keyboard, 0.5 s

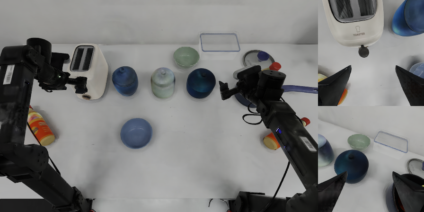R 282 578 405, -25 52 82, 92 -13 36, 88. L -327 573 357, 12 97 23, 98 -8 -18, 88. Camera 758, -1 90 44, 100 1 0

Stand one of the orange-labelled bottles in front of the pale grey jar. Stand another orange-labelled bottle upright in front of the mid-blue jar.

R> d32 f2 s9 i2 e9 j2 L> a47 f17 s19 k4 q12 l1
